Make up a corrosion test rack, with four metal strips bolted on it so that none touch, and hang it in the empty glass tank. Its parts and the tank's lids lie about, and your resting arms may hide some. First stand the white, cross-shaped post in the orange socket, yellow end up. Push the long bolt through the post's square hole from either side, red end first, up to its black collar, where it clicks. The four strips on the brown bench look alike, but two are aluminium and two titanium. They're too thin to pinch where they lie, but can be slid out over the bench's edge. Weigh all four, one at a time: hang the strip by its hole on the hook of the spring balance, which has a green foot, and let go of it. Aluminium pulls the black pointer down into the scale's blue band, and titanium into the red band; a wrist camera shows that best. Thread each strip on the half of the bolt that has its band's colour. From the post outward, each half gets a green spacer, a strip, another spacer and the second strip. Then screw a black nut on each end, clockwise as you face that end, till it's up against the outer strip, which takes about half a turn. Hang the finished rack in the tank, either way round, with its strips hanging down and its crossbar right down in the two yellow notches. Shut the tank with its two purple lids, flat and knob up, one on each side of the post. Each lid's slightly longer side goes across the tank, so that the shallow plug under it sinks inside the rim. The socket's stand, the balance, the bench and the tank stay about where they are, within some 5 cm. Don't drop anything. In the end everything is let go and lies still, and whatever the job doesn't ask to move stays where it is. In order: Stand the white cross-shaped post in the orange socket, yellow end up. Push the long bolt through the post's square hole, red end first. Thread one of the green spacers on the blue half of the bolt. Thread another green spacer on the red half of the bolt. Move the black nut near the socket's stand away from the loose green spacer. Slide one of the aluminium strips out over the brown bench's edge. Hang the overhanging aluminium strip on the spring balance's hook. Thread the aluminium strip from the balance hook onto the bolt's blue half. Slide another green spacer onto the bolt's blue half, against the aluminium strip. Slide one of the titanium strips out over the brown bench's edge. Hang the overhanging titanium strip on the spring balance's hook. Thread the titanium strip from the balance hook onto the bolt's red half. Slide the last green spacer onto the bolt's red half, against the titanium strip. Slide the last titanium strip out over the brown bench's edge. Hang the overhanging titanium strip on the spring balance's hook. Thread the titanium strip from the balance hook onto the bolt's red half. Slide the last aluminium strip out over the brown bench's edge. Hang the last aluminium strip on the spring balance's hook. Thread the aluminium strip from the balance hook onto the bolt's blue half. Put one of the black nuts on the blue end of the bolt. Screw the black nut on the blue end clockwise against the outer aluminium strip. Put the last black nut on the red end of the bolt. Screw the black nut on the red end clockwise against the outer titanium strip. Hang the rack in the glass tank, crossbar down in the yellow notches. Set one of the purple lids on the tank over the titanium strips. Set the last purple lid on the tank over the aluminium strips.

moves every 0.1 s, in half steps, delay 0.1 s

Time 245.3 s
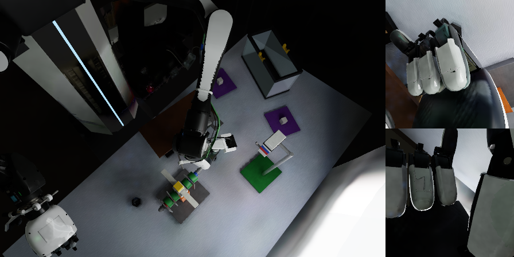C569 R408681243508599507440499580045 L514693320499540592499592460031

L528498506498512498500
L557498515498524496500
L551498517498518496500
L548496525494490498500
L548498527486474501500
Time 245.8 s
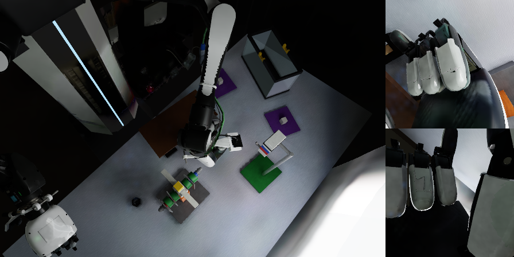C569 R408681243508599507440499580045 L522693322508542590497591458031

L542498528484466501500
L532496526486462503500
L517498521488462505500
L511500517488462505500
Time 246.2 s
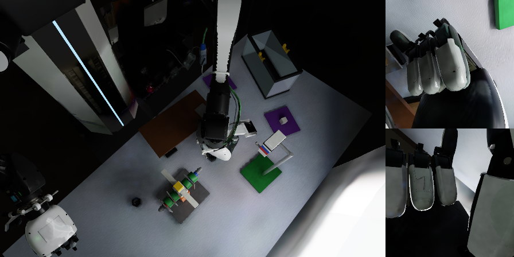C569 R408681243508599507440499580045 L527694327485551585507586450031

L511500513488464507500
L513498513488464507500
L513498513488462505500
L511498513488462505500
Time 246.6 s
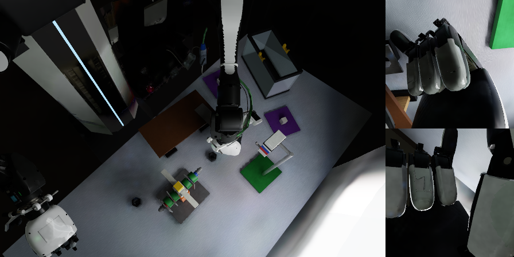C569 R408681243508599507440499580045 L527694329462556574516583446031

L511498511490462507500
L511498511490462507500
L513498511490462507500
L511498511490462507500
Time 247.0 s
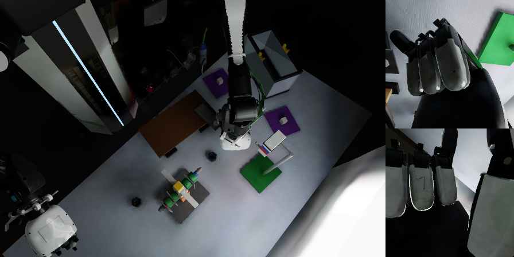C569 R408681243508599507440499580045 L527694330442558557526580446031

L511498511490462507500
L513498511490462507500
L513498511492462506500
L513498509492462504500
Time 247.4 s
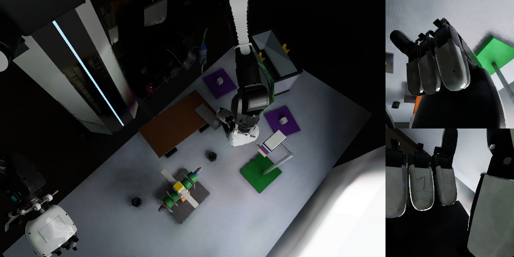C569 R408681243508599507440499580045 L528694331426557536536578449031

L511500509492462504500
L511500509492464506500
L511498509494464508500
L508498508494462506500
